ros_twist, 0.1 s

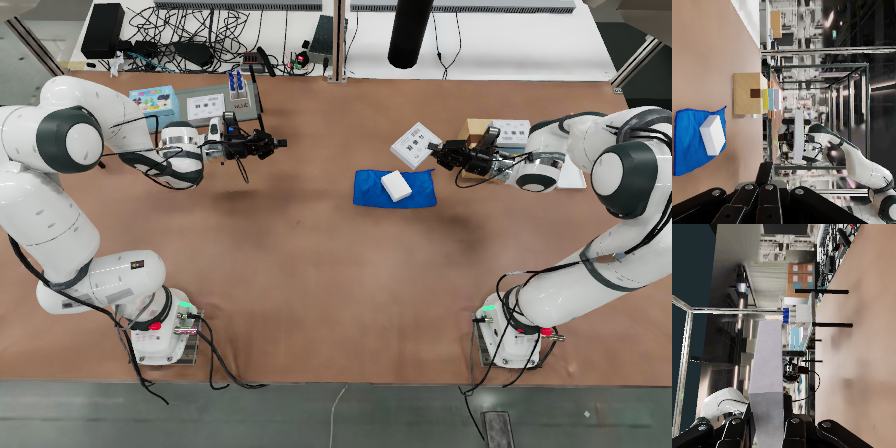R 437 -271 271, 27 96 2, 4 1 -100, 25. L 474 175 236, 13 -99 -2, 0 -2 100, 0. Camera -204 25 1159, 40 -2 -91, 1 -100 2

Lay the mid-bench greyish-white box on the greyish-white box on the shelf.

right_twist: {linear: {x: -0.041, y: 0.120, z: 0.006}, angular: {x: 0.01, y: 0.00, z: 0.40}}
right_gripper: {position: 0.000}
left_twist: {linear: {x: -0.058, y: -0.051, z: 0.014}, angular: {x: 0.00, y: 0.00, z: -0.40}}
left_gripper: {position: 0.000}
